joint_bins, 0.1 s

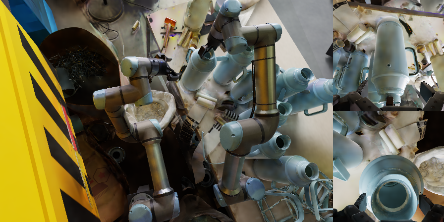R joints 90 -47 23 -66 -90 -24, 750 -184 921, 0 0 -100, -42 91 0, 87. L joints -87 -183 78 -148 42 68, 687 10 938, 24 -73 -64, 95 31 0, 87. Camera 267 214 1782, 23 -13 -96, -19 -98 9

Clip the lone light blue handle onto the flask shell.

127 121 137 130 128 132 255 128 128 128 128 128 128 254
